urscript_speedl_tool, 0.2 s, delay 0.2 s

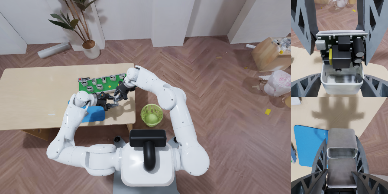R -215 1008 512, -60 77 -23, 33 -2 -94, 37. L -232 1071 505, 73 64 23, 30 0 -95, 46. Camera 1227, -1 89 46, 100 1 0

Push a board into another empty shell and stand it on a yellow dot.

speedl(in_tool([-0.003, 0.001, -0.002, 0.00, 0.00, 0.00]), a=5) # right
rq_move(165) # right
speedl(in_tool([0.000, 0.000, 0.000, 0.00, 0.00, 0.00]), a=5) # left
rq_move(135) # left
